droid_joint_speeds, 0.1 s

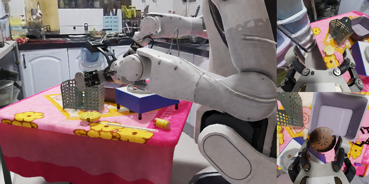R joints -23 -55 13 -87 -23 29 59, 575 -109 167, 54 18 -82, 37 -93 4, 86. L joints 112 -79 -89 -121 79 -2 -26, 454 247 193, 95 -13 -29, -13 -99 0, 126. Camera -159 890 395, 52 -81 -28, -84 -54 0

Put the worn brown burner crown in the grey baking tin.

[-0.05, -0.14, 0.07, 0.46, 0.04, -0.21, -0.26, 0.64, 0.00, 0.00, 0.00, 0.00, 0.00, 0.00, 0.00, 0.00]
